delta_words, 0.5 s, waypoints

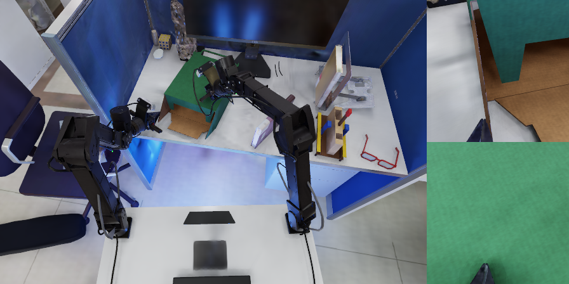R -14 724 654, -48 73 49, 72 0 70, 0. L -221 804 600, 55 36 76, 81 0 -59, 0. Camera 858, 1 86 50, 100 -1 0

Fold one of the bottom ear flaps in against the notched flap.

R right 12 down 26 near 10 tipnear 4 cw 1 tipright 4 L right 62 down 5 away 18 tipaway 7 tipright 6
